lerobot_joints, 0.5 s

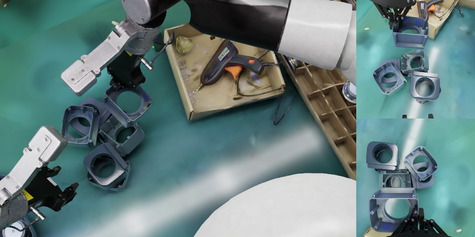R joints 86 19 -89 -66 21 25 70, 486 22 162, -4 37 -93, 94 32 9, 2. L joints -25 67 33 -117 -28 49 -49, 364 187 133, 22 -50 -84, -92 -39 0, 39. Camera 123 66 1074, 26 -12 -96, -43 -90 0
{"right_j1.pos": 86.3, "right_j2.pos": 19.4, "right_j3.pos": -89.1, "right_j4.pos": -66.2, "right_j5.pos": 21.2, "right_j6.pos": 24.7, "right_j7.pos": 70.4, "right_grip.pos": 3, "left_j1.pos": -25.2, "left_j2.pos": 67.2, "left_j3.pos": 33.4, "left_j4.pos": -117.1, "left_j5.pos": -28.5, "left_j6.pos": 49.0, "left_j7.pos": -49.5, "left_grip.pos": 56}

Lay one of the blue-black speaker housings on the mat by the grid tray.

{"right_j1.pos": 86.1, "right_j2.pos": 48.1, "right_j3.pos": -93.5, "right_j4.pos": -99.6, "right_j5.pos": 24.8, "right_j6.pos": 36.5, "right_j7.pos": 63.2, "right_grip.pos": 0, "left_j1.pos": -28.2, "left_j2.pos": 63.9, "left_j3.pos": 37.9, "left_j4.pos": -118.7, "left_j5.pos": -24.2, "left_j6.pos": 50.9, "left_j7.pos": -50.9, "left_grip.pos": 55}
